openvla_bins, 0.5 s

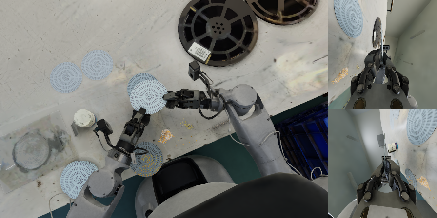R 4 -37 748, -99 -6 12, 9 38 92, 2. L -71 9 737, 40 -87 30, -10 -37 -92, 2. Camera 859, 0 -16 -99

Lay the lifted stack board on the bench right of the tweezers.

128 128 128 128 127 128 0 128 128 128 128 127 127 64
